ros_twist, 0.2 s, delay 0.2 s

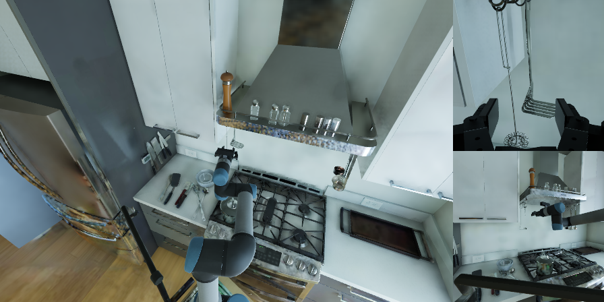R 632 314 603, 96 24 -13, 23 -97 -7, 50. Camera -266 -50 1365, 72 30 -63, 39 -92 0

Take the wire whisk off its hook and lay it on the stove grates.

twist: {linear: {x: 0.012, y: 0.014, z: 0.010}, angular: {x: -0.02, y: -0.05, z: 0.02}}
gripper: {position: 0.050}
